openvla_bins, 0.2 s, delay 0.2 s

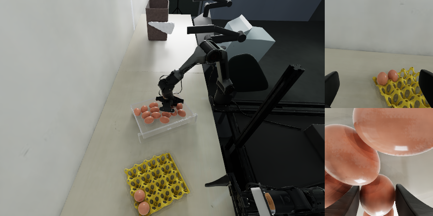R 55 -17 955, 18 40 90, -96 -12 25, 41. L 148 279 437, -99 11 7, -4 -78 62, 98. Camera 736, 0 -67 -75

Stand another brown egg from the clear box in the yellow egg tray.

127 121 117 129 109 145 90 128 128 128 128 128 128 255
